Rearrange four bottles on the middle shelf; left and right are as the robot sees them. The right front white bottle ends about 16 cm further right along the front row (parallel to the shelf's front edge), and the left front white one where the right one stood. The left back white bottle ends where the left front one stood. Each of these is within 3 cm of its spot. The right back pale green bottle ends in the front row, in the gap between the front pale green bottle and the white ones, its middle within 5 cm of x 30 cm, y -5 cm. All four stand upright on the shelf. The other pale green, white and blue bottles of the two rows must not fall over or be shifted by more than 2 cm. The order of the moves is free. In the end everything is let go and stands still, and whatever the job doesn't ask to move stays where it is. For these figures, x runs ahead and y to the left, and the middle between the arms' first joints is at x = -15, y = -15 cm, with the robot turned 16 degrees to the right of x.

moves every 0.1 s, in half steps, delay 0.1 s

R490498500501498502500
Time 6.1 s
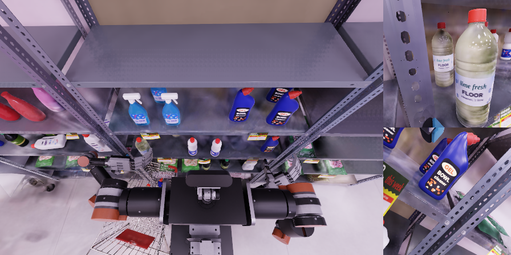C560 R631777343499538593400501499141e635792257 L395774359505535594594467508144e363786300

R480498503502494503500
R456496505502488506487
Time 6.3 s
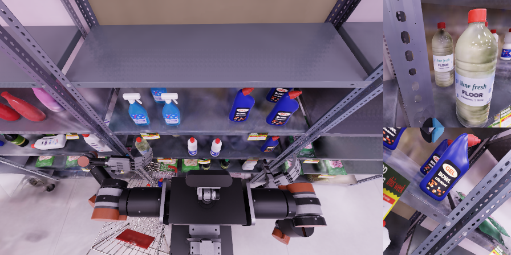C560 R630777343497537593400500497141e634792257 L395774359505535594594467508144e363786300

R435494506504482509487e454498475
R407492509507476512487e440498473
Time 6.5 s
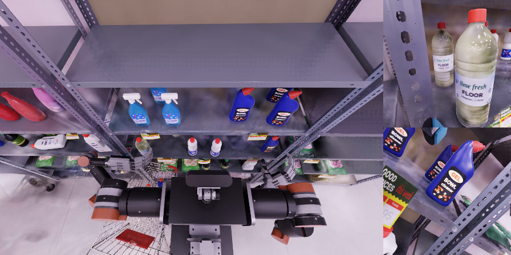C560 R624776343491535593400498491125e631792257 L395774359505535594594467508144e363786300

R392494508505472516486
R379490518506466521489
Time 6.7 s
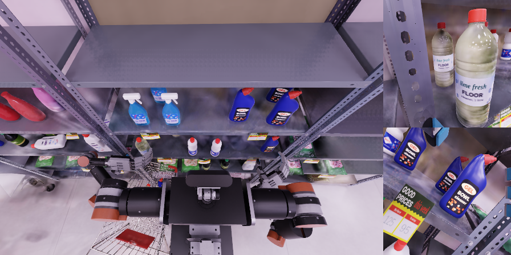C560 R613775344480532593402493482111e625792255 L395774359505535594594467508144e363786300

R375490523506462521494
R379490528506460518500
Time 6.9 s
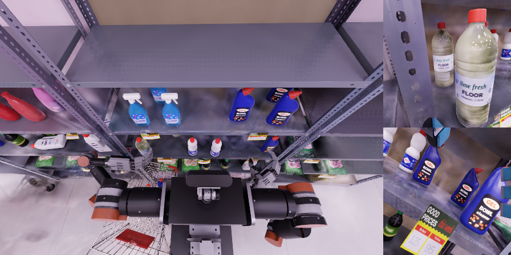C560 R600774347465528589406486468103e620792256 L395774359505535594594467508144e363786300

R383490534504460519500
R387490536503460520508
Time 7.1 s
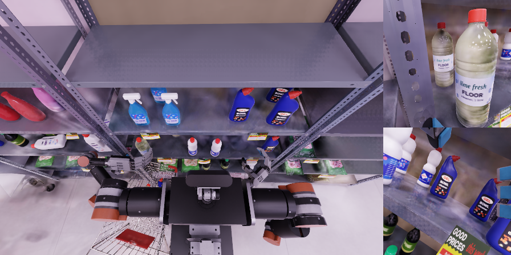C560 R587773350450523583414480454100e617792258 L395774359505535594594467508144e363786300

R389490535503458518508
R395490533502458516512e496504548
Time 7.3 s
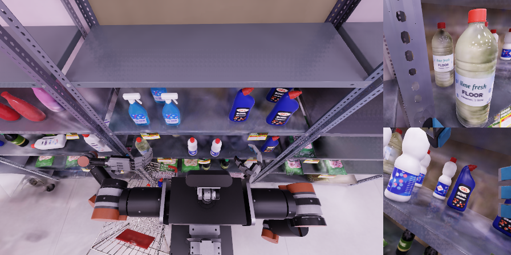C560 R574772354436518574424474440104e614792261 L395774359505535594594467508144e363786300

R399490532500460517510e498504551
R416490525499466516508
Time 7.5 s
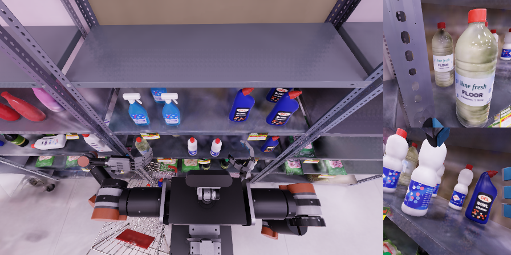C560 R563771358424513563436470429111e614793265 L395774359505535594594467508144e363786300

R434492519498474511500
R458494514499484506500
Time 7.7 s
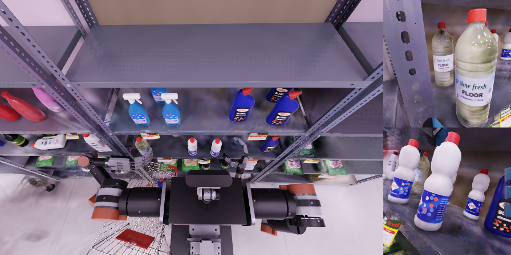C560 R555770360416509554447466423115e613793269 L395774359505535594594467508144e363786300

R476496508498490504500
R488500504500494503500e506500518
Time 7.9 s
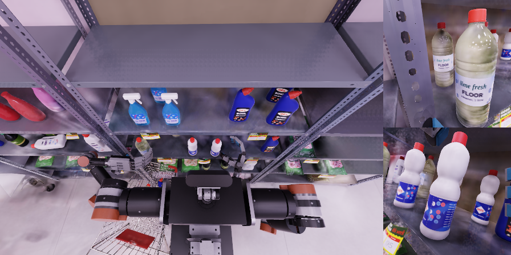C560 R551770361413508549451465420116e613793271 L395774359505535594594467508144e363786300

Re506500518
hold
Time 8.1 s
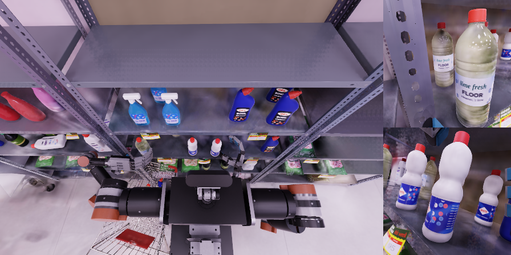C560 R550770362413507548453464419116e613793272 L395774359505535594594467508144e363786300

hold
hold
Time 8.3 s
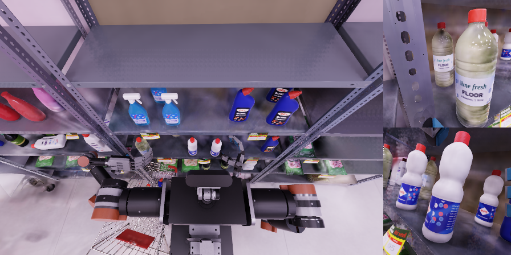C560 R550770362412507548453465419116e613793273 L395774359505535594594467508144e363786300

R491498502498496501500
R482498503500492503500
R466496511498486507500
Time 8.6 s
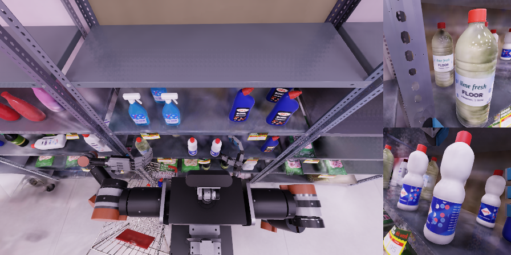C560 R549770362411507546455464418116e613793273 L395774359505535594594467508144e363786300

R450496517497478510500
R437492527495472514480e500496547
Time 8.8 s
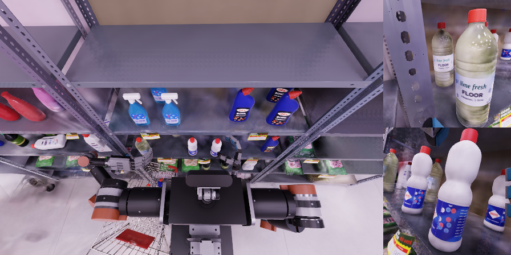C560 R544770363408505540462462416116e613793275 L395774359505535594594467508144e363786300

R432492536492470513480e497494557
R439490533493474510475
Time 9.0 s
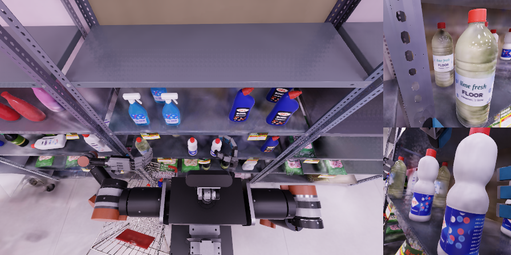C560 R537769367404501529473458413096e613793280 L395774359505535594594467508144e363786300

R453492527493480510477
R462492523493486510479
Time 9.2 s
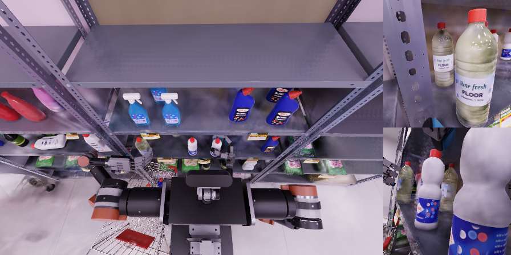C560 R531768370402497520483454413070e612792284 L395774359505535594594467508144e363786300

R467494522493492508485
R475496516496496505488e488490531
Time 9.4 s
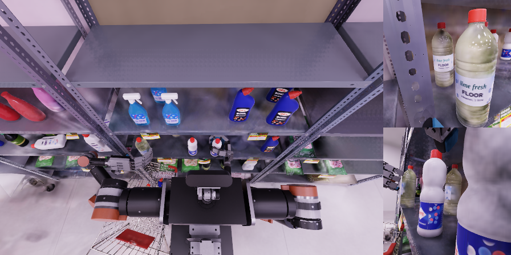C560 R527768372401495516489451414051e611791287 L395774359505535594594467508144e363786300

R484496512498496504500e497492532
R492496506498498501460
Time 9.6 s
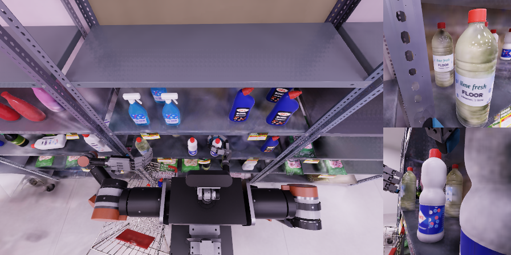C560 R525767374401493515491450414043e609790289 L395774359505535594594467508144e363786300

R498498501500500500460
hold
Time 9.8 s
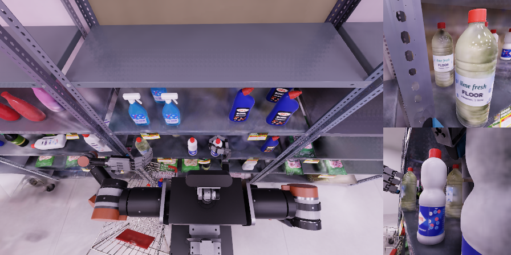C560 R524767374401493514491449414001e609790291 L395774359505535594594467508144e363786300

R500498500
R500492500e504496519
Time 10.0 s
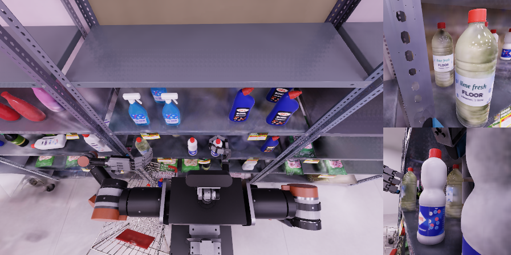C560 R524767374401493514491449414001e609790291 L395774359505535594594467508144e363786300

R500488500e505494524
R499484498
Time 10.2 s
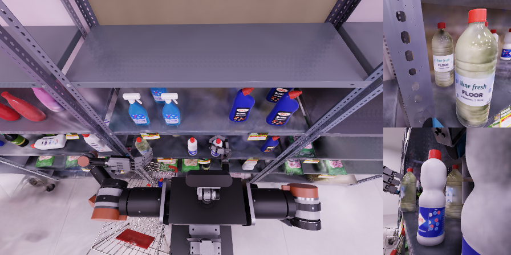C560 R524766374401492514491449414001e610789293 L395774359505535594594467508144e363786300

R500482500
R500488500
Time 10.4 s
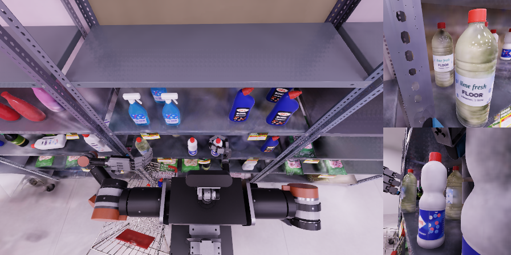C560 R524765374401493514491449414001e610789294 L395774359505535594594467508144e363786300

R500496500
hold
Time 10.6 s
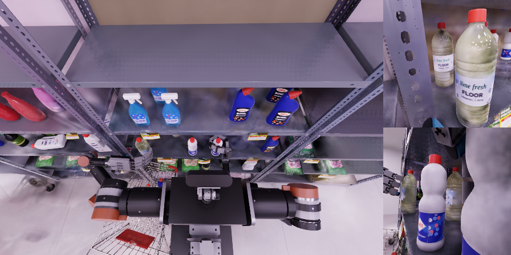C560 R524764374401493514491449414001e610789294 L395774359505535594594467508144e363786300

hold
R508500501500502500500 L508504494
R517500502500504500500 L514506489500502497500
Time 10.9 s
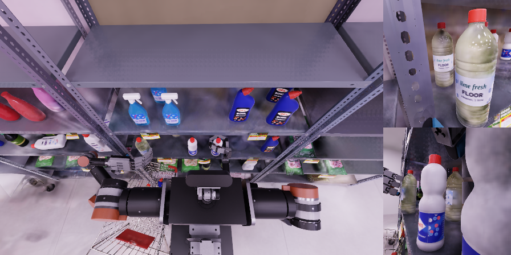C560 R525764374401493515491450414000e610789294 L396774358505535594594467508144e364786300

R538500504500510500500 L533514481500504493496e499512456
R556500505500514500500 L551522475499506488500e502518439
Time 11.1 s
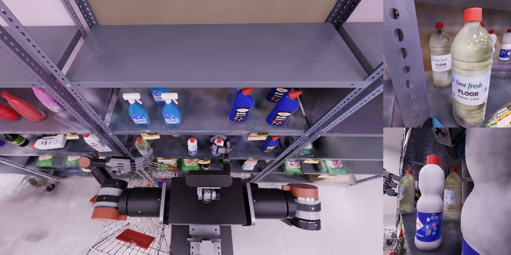C560 R527764375402493517489450414000e611789293 L398775357506534594594465507141e365787298

R573500508500518500500e529506499 L576536468498512487500
R584500510500522500500e532504499 L595538470499516486500
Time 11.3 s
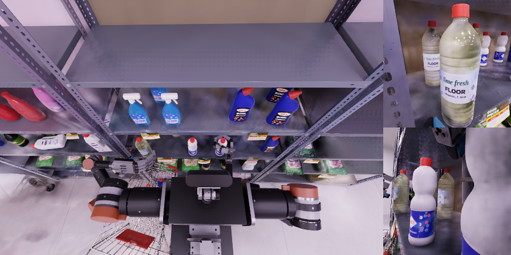C560 R534764376403493523484450415000e613790292 L405778354511534594592461504137e366789292

R584500510500522500500 L604536482501514484500e554524465
R586502511500524500500 L610534493502514483500e552518469
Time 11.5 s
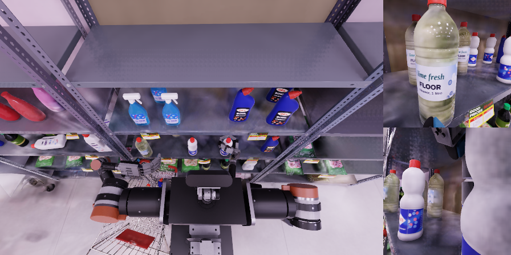C560 R544763377405492531477450417000e617791292 L415782352518532593590456498137e373792288

R576502508500520500500 L612530499502512486500
R564502505500516500500 L610524510505506486500
